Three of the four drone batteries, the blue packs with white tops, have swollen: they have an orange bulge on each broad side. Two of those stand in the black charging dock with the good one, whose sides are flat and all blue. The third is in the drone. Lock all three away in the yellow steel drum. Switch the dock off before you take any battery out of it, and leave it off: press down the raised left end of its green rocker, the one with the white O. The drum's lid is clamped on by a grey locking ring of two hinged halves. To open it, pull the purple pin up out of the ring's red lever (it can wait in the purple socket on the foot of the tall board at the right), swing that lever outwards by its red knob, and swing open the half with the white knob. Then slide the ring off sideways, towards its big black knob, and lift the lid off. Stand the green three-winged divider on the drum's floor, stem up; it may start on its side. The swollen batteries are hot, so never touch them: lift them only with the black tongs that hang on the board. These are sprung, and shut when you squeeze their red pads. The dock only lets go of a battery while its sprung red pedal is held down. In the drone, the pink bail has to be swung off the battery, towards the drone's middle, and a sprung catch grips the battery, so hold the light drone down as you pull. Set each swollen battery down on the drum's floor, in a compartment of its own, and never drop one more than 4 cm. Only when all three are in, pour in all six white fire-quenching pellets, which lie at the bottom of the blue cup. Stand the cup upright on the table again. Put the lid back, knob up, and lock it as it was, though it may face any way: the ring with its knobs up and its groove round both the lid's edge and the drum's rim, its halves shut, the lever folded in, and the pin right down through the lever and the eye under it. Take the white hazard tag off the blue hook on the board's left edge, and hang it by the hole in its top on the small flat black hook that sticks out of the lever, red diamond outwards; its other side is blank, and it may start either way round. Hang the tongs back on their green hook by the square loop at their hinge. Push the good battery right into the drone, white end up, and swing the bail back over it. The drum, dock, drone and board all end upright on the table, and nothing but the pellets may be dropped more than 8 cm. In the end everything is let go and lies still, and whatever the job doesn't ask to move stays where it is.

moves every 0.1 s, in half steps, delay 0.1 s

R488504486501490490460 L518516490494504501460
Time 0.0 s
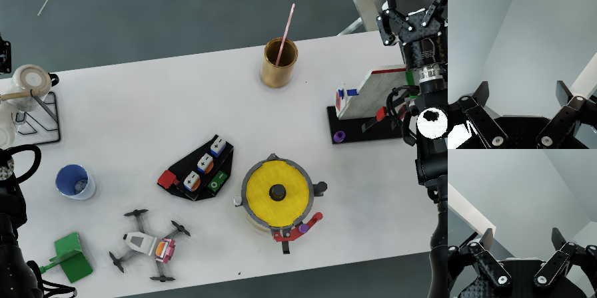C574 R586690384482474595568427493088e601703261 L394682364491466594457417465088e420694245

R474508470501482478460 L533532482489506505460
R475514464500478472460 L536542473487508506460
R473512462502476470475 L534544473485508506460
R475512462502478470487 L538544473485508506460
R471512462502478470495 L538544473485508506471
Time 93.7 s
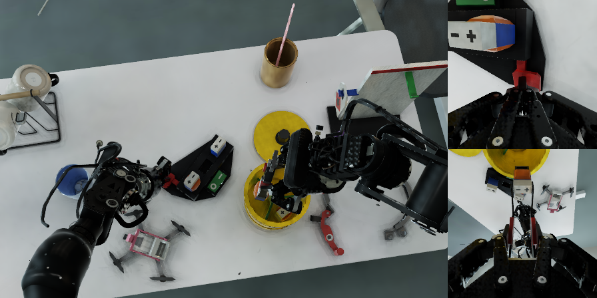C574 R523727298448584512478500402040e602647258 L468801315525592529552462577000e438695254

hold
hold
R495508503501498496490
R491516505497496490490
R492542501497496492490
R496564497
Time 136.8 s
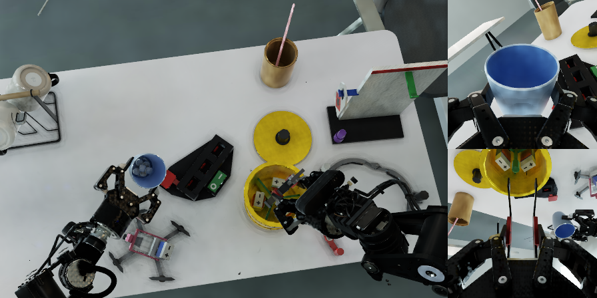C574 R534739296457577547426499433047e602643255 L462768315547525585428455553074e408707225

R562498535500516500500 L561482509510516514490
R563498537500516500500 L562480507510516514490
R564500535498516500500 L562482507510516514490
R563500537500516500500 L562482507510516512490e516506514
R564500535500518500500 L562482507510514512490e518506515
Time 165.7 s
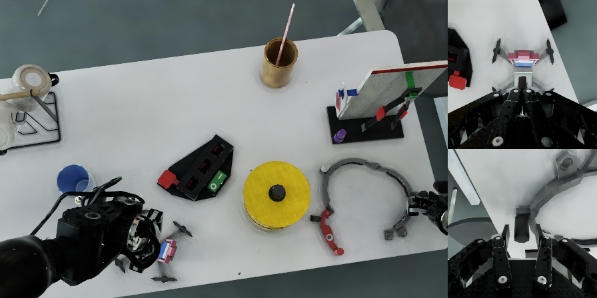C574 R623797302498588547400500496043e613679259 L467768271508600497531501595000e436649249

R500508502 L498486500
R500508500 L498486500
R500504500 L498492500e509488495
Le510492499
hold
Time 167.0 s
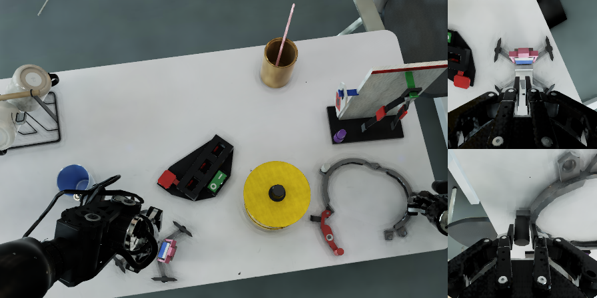C574 R623799302498588547400500496026e613681259 L467765271508600498537499593019e437646248

R500500500500500500477 L504496515508532499507
R500500500500500500477 L504498517510532499500
R500500500500500500477 L504498517510532501500e522490501
R500474500 L506498515510532501500e524490501
R500448500 L508496517510534501500
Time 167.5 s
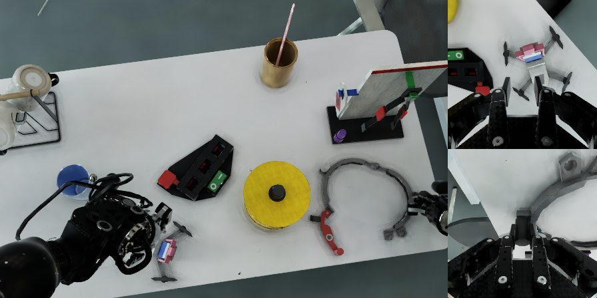C574 R623798302498588547400501495023e613680259 L468764275509600504563491577035e440645248

R497430508502498500490 L504496513508530499500
R491426509 L504496515508526499500
R491436509502498500490 L503498510506520501500
R489436508502494500490 L503498510506518501500
R485430508502492500490 L502498512506520499500
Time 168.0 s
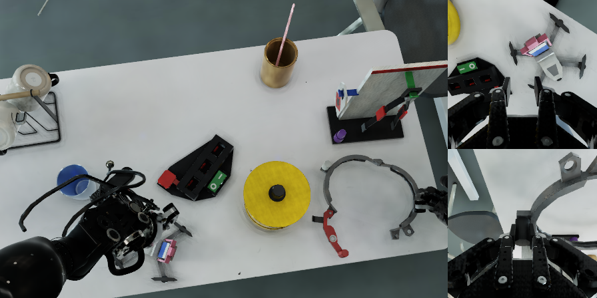C574 R621783301497589546400501492023e616665255 L470764278510599508580487559035e442644248

R480424511504494503490 L502498512506520499500
R486450512 L501498508504512501500
R486452512504496501490 L501498508504512501500
R483440504500492500490e517464454 L503498510506520501500
R476426511502492502490e520462444 L504498513506522499500
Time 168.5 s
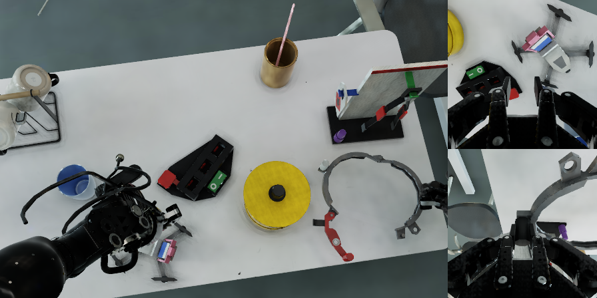C574 R618768302494589545401501485023e618654247 L470763280512599511588484544035e442644248

R486450512506496503490 L503498508504512499500
R476454513506494501490 L501498508504512501500
R467446507500494500490 L501498510506518501500
R457434516502492502490 L502498512506520499500
R451442519504490501490 L504498515508526499500
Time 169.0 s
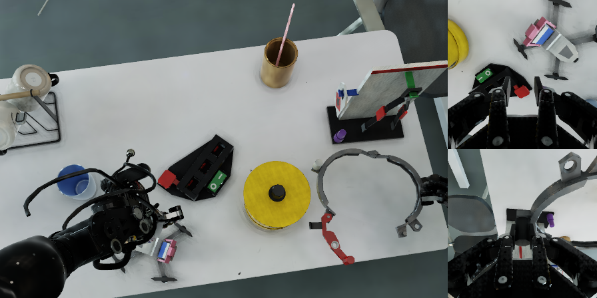C574 R611755303491589545402500480023e619646239 L471763282515598513594482528035e442644248

R441452518504490501490 L504498517510530499500
R435468515502490500490 L504498515508532499500
R433478515500490500490 L504498515508532499500
R434490511498490500490 L503498519510530499500
R434500509500490500490 L504498517510530499500
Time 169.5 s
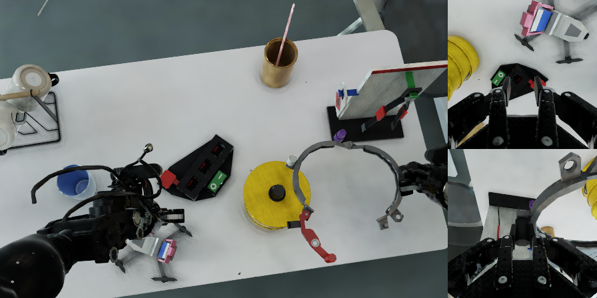C574 R596745307486588545404500472023e615641239 L473762285519597516598481498035e442644249

R434506509500490500490 L504498517510532499500
R436508509498490498490 L502498516508532501500
R436510511500490498490 L502498516508530501500
R434512509500492500490 L506498517510530499500
R434512507498492500490 L506498515510532499500
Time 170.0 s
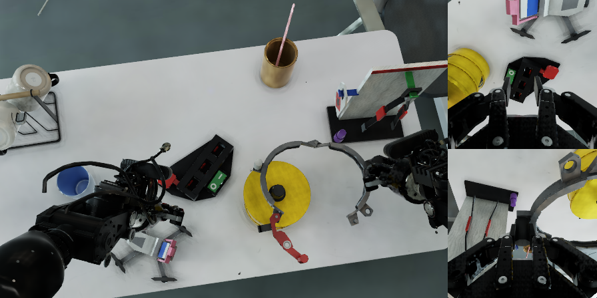C574 R578746310483588544407500464023e607640248 L474761289524595518593482467035e442645249

R434510509498490498490 L504498517510532499500
R440512512500490498490 L503498519510532499500e489512505
R444514512500492500490e473514531 L503498519508532499500e489514505
R463526507e482520528 L506498517508530497500
R479534503500498500490 L504498517510530499500
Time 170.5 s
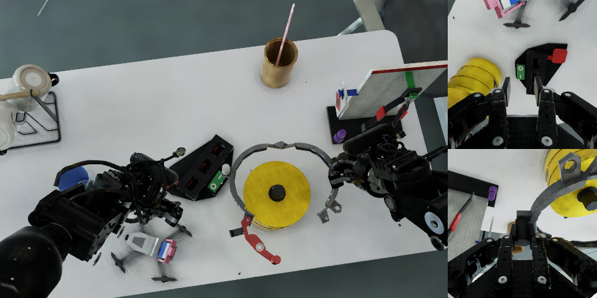C574 R563749312480588542409500458023e598641256 L476761292531594517578486438035e441647250

R494534501 L504498517510530499500
R498530502 L506498517510532499500
R500524502 L504500517510532499500
R500520502 L506500517508530499500
R500516502 L504500515508528499500
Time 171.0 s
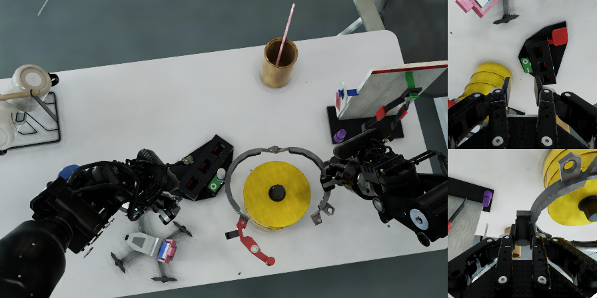C574 R561757312480589542410499457023e596646261 L477760296536592515556492417035e441650251

R500514502 L504500515508526499500e489516505
R500514502 L504500513508524501500e485518504
R500514502 L502498514508524499500
R500514502 L502498514506524499500
R499512504 L504500515506524499500
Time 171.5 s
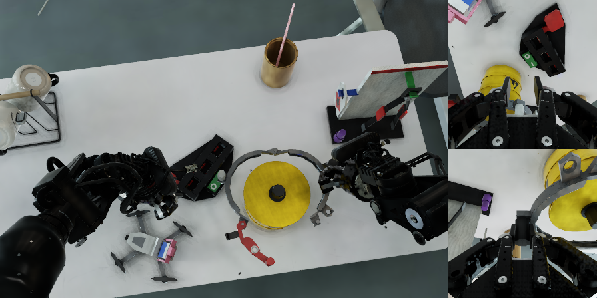C574 R561761312480589542410499457023e595649263 L478759299539591512533498406035e440653253

R499508504 L503500508504514499500
hold
hold
R498498502
hold
hold
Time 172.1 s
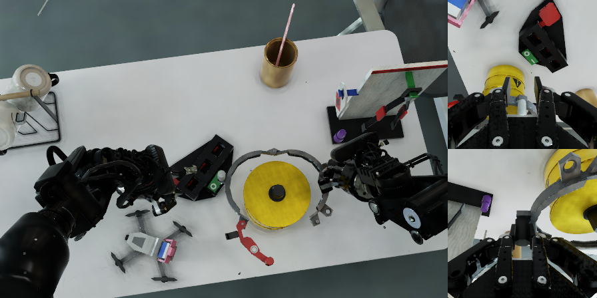C574 R561762313480588542410500457023e595650264 L478759300541591511526500403035e441655253

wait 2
R498504502
R498508502500498500490
R500520500
R500528500
R498522498
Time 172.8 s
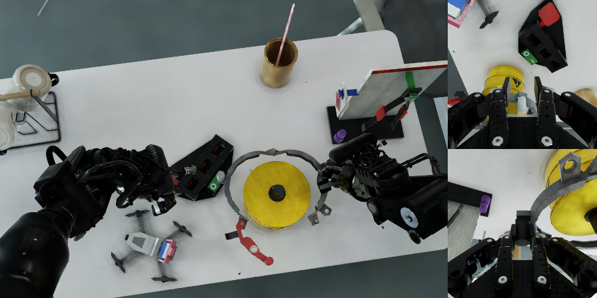C574 R561765313479588542410500456023e594651265 L478759301541591511526500403035e441655253

R496512497
R489506494 Le486506498
R483502492 Le484506498
R481502489 L524496503
R483500492 L551490507
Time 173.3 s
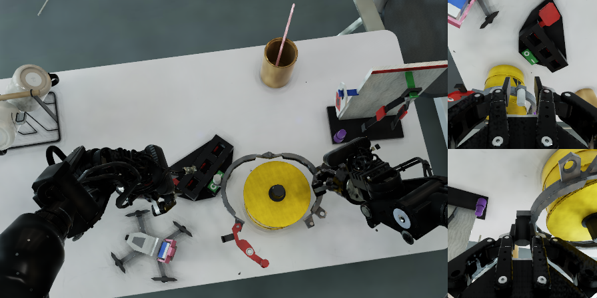C574 R558767312479588542410500456023e592653266 L479759301541591511526500403035e440656253

R487500494 L568484508
R487500494 L566486507
R487500494 L556494506e513512506
R487500492 L546502505e505518507
R487500494 L522518501
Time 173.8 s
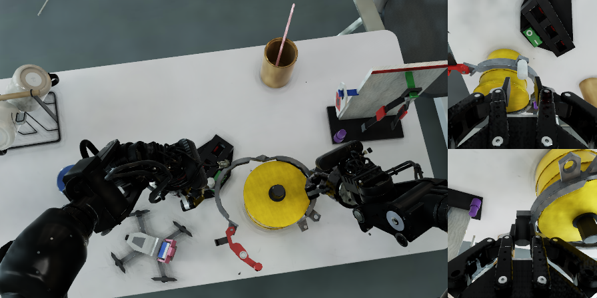C574 R555767310479588542410500456023e591653267 L493757303541591511526500403035e446656255

R487498494 L508528497
R492498497 L504528499
L502522498
L502518500e483524504
L500516500e479524503
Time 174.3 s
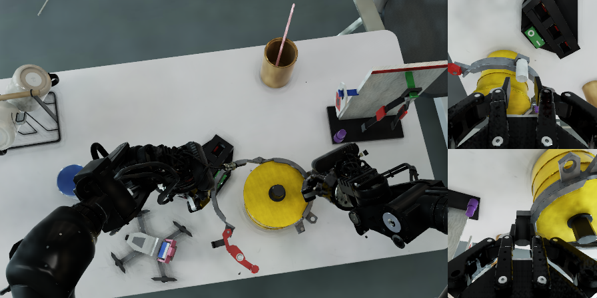C574 R553767309480588542410500456023e590653267 L495762303541591511525500403035e447661256

L498510500
L498508500
L500510502
L500514502
L502514500
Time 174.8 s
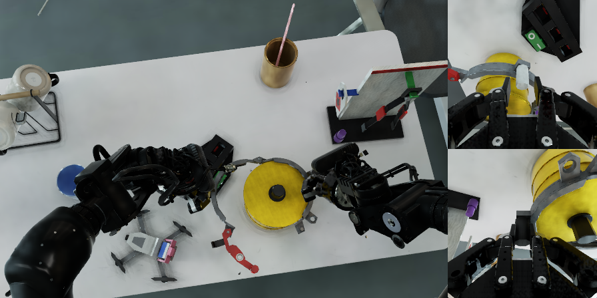C574 R553767309480588542410500456023e590653267 L495766302541591511526500403035e445665257

L500508500
Le488510500
Le486508498
hold
hold
